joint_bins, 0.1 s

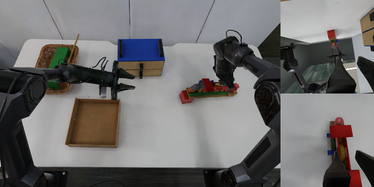R joints 3 112 -81 -29 63 99, 389 -380 137, 4 -39 -92, -99 -13 1, 41. L joints -12 124 -68 -89 64 -32, 367 20 148, 4 -93 -37, 99 -1 13, 40. Camera 0 10 733, 47 -4 -88, -2 -100 3

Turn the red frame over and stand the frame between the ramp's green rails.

128 128 126 128 130 127 106 128 128 128 128 128 128 103
